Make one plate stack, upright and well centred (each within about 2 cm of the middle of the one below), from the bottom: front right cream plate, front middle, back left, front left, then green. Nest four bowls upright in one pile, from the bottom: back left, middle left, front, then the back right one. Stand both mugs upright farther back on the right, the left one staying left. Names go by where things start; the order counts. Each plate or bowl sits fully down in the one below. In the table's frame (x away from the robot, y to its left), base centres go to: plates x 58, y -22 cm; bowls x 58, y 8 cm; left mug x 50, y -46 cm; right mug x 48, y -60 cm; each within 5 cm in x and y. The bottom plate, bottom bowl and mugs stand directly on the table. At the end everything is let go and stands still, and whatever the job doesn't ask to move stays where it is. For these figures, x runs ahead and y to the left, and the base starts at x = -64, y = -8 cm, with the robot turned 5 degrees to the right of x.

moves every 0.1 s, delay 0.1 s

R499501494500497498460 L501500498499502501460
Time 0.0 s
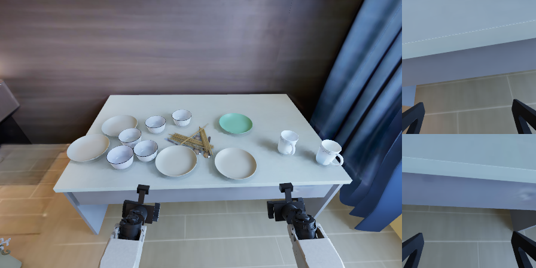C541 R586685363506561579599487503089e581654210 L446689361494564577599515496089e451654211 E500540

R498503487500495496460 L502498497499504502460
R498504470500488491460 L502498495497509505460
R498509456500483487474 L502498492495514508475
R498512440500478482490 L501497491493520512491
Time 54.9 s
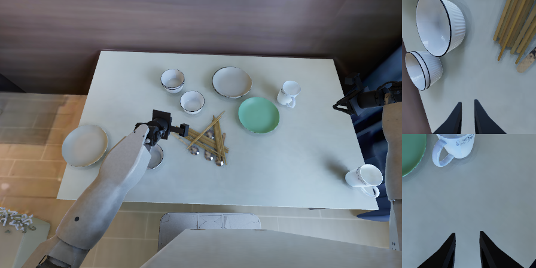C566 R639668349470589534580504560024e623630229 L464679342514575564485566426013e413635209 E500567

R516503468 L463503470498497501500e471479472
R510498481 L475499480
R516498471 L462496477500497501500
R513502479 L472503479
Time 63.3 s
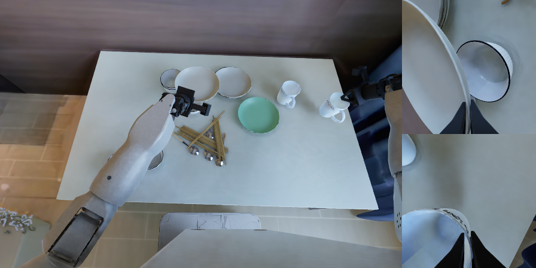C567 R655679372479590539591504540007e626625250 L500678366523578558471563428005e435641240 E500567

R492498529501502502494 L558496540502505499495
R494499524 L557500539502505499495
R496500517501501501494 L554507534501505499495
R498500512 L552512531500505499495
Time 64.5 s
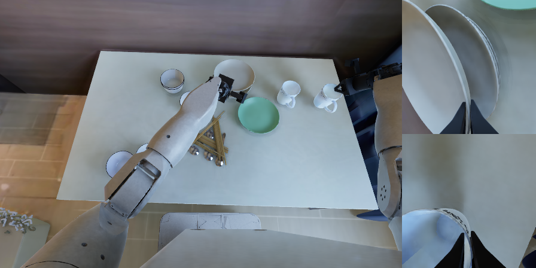C567 R654682381479589540593505537007e620622262 L534689386531577556463563432005e463636263 E500567

R500498500 L498497502
L498497501
R502498500 L499497501
L500498500
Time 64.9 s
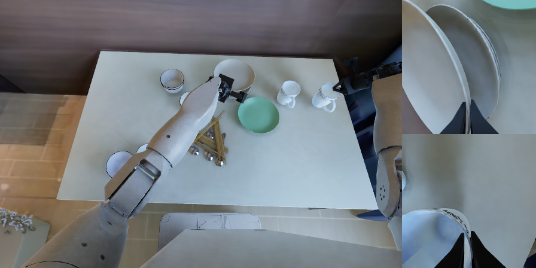C567 R653682382478589540592506538007e619622262 L534688387531577556464564432005e463636263 E500567

hold
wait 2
R499504501 L500504501
R498507502 L499510501
R497512503 L498520500499500501495
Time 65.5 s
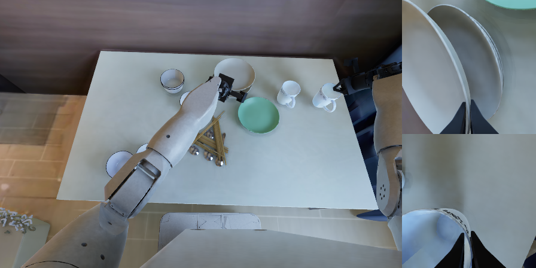C567 R653683382478589540592506538007e619622263 L534690387531576557464565433005e463636263 E500567

R495515503 L499526500
R496512502 L501519500
R498507501 L504509499
L505501500
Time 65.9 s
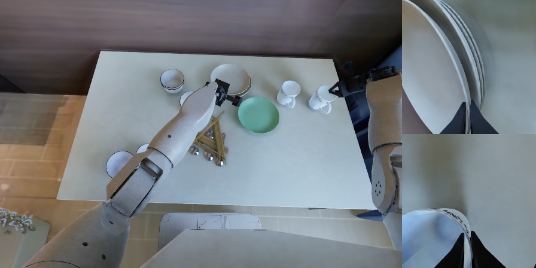C567 R651688382478589540592506538007e617622264 L532698388530577556464564432005e464636263 E500567

R501498501 L504500500
R501497501 L503499500
R501498501 L503498500
L503498500
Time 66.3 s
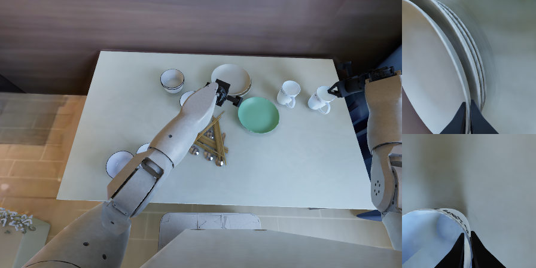C567 R651688383478589540592506538007e617622265 L532698388530577556464563432005e465636263 E500567

L503498500
L502499499
hold
hold
hold
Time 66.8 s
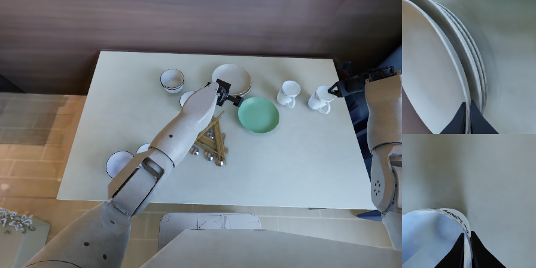C567 R651688383478589540592506538007e617622265 L533698388530577556464564432005e465636263 E500567

R500499500500500500520 L500499500500500501514
R500499500500500500520 L500499500500500501509
R500498500500500500517 L500499500500500500507
hold
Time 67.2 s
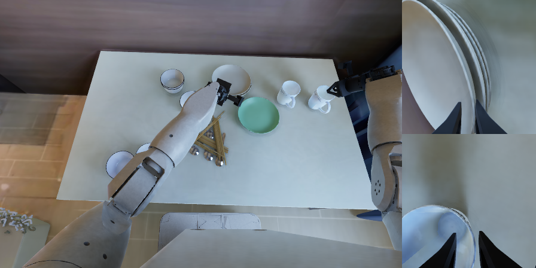C567 R652687383478589540592505538025e617622265 L533697388530577557463564433014e465635264 E500567

R499502498
R499502498
R499501498
R500497498 L498496496
R501494498 L496493493
R501485495 L490483485
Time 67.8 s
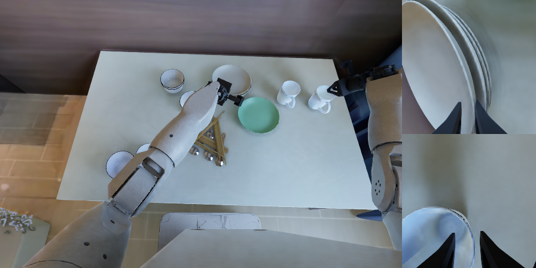C567 R651686384478589541592505538025e617622264 L535695387531577556463564433014e463636262 E500567

R503476493 L481480476499499501500
R498472486501497497500 L467480463497497502500
R492472481503493494500 L459481456496496502500
R476486472504488490500 L452487449494496502500
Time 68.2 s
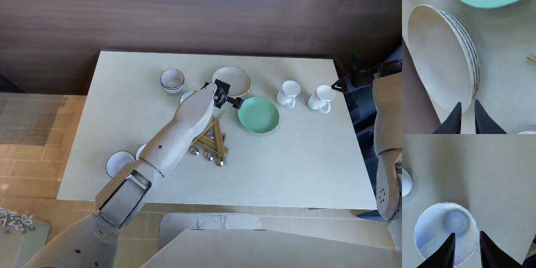C567 R649674380479588543591501542025e620625256 L526686375529579555463562430014e452640253 E500567

R467499466505485488500 L447496445493495502500
R454511460506481486500 L446499444493494503500
R446517457507478484500e497522439 L446499442492494503500
R443518455508476483500e499518438 L448498442492495503500
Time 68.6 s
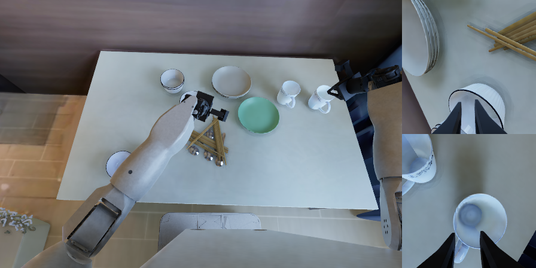C567 R637675369485588546579483559025e622632239 L507684354522585548467553422014e435642237 E500567

R439516455509475482500e501513437 L447496444493494503500
R436517453509474482500e504508438 L447497444493494503500
R437517452509474482500e507503441 L448498442492495503500e450482458
R442516452509475482500e510498446 L449498441492495503500e450478459
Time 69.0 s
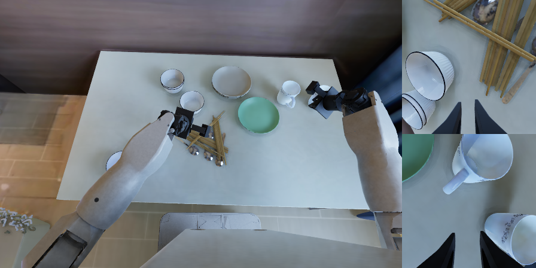C567 R615680356489585552552460575025e622636220 L487682334516590541472544415014e418639221 E500567

R445514454508476483500 L446496442492495504500
R448514457507478485500 L445495443492495504500
R452511462508479485500 L450498443492495503500
R473506477505488491500 L468499461494497502500
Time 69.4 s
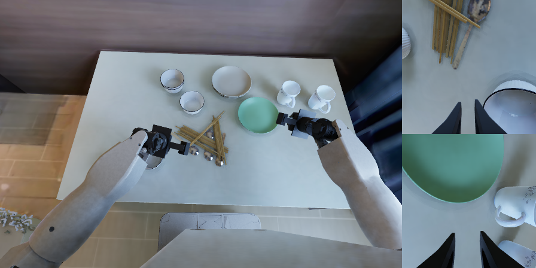C567 R593686340491580559515443581025e625635204 L467679314510594534477535409014e403631207 E500567

R477506480504489492500 L470501463494497503500
R489504490503494494500 L479499475496498502500
R477507482504489492500 L475497471497497501500
R482506486502492495500 L478500475497498501500
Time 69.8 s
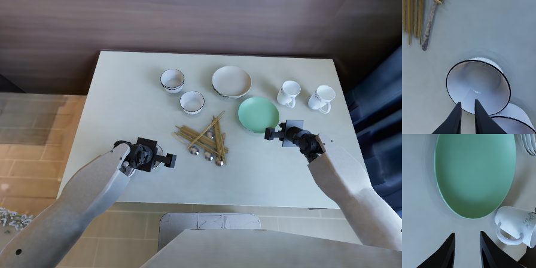C567 R586688335492578562500437578025e627633200 L458679303507596528479529407014e394623197 E500567

R482509486502493496500 L477503472496498502500
R485511488502494495500 L478508472495498502500
R489510492502495496500 L484508481497498501500
R494509494500497499500 L490509489
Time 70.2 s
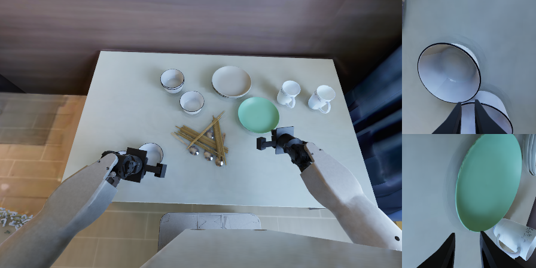C567 R577692330490577563489436576025e627633198 L450681294504597524481524405014e389618191 E500567

R500503500 L497505495
R502500501 L499501499
hold
hold
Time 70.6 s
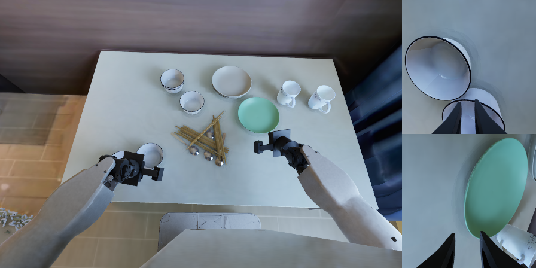C567 R578693330489577563488436576025e627633197 L449683293504597524481524405014e389617190 E500567

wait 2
R500504504501500500505 L500505501500500500517
R499510507501500500505 L501512502500500500517
R498521514 L501525503500500500510
R494526522 L504533507
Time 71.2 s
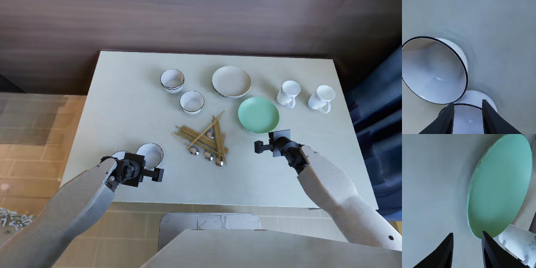C567 R579698332490576564488436576029e625634199 L449688293504597523481524405030e390618190 E500567

R494525523 L503532508
R494520522 L502527509
R497511515 L500515508
R497504510 L500508506
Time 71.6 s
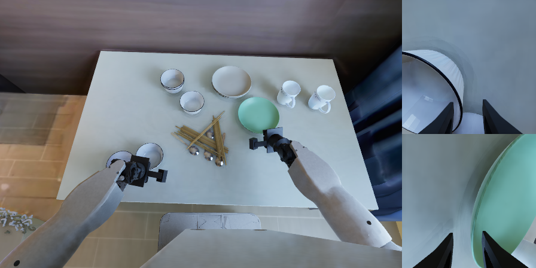C567 R577707339490577563489436576029e620638205 L449700295504597523482523404030e394622190 E500567

R499501504 L501502503
R498499501 L502499502
L500498502
L500498502
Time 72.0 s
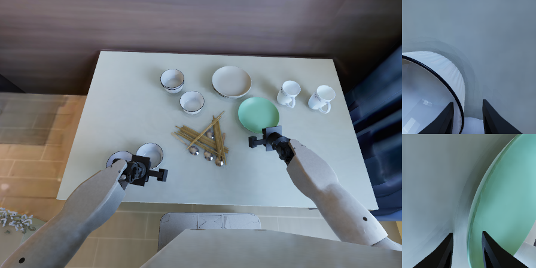C567 R577707340490576564488435575029e619638206 L450700295504597523482524405030e395623191 E500567

L500498501
L500498501
L500498501
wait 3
R500499501500500500471 L501498503500500499470
R500499500500500500471 L501498505500500499470
R500499500500500500483 L501498504500500500483
R501501498 L500499501500499500495
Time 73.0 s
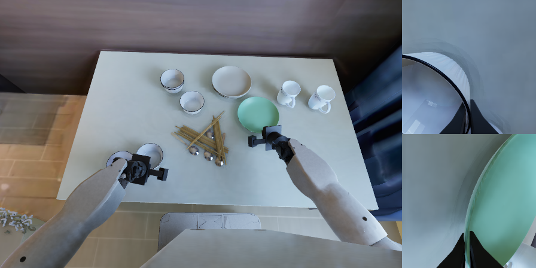C567 R577707341490576565488435575004e619638207 L450700297504597523481524405005e396624191 E500567

R500499498 L500495501500499500495
R500497498 L501492501500500500495
R499488496 L504483505
R499480494 L506473511
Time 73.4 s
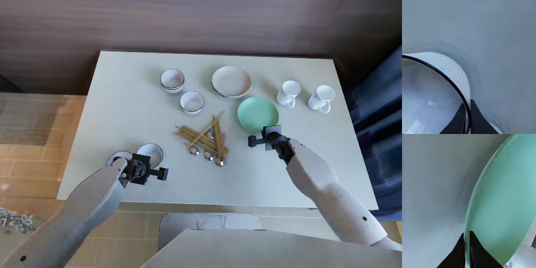C567 R576706340490577563488436576004e619638206 L451699296504598522481522404005e396624193 E500567

R499467494 L508465527501498500495
R499459495 L509463539502498500495
R499450501 L509468550503497499495
R499467503 L508478540503498499495
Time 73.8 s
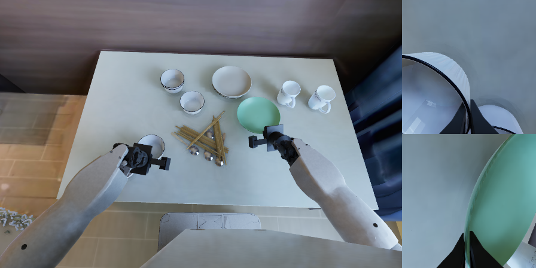C567 R574694336490578562488437577004e623636204 L454687308504597522483522404005e397626201 E500567

R498465506 L508484539502497500495
R499478504 L505489527
R494473513 L508488535
R497480515 L505487532502498499495
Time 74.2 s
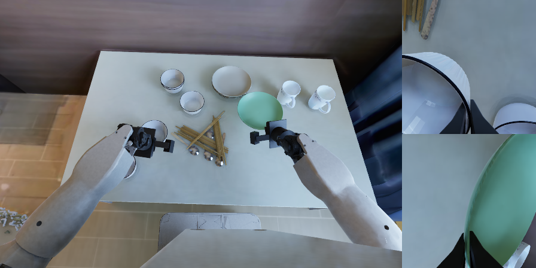C567 R573686337489578562487437577004e625635206 L457684318503598522485522404005e402630213 E500567

R493475520503499500497 L507483545502497499495
R486479530503498500496 L510481554501497500495
R480482542502498500496 L512479566501496500495e522502562
R475486552503498501496 L515476575503496499495e525499567
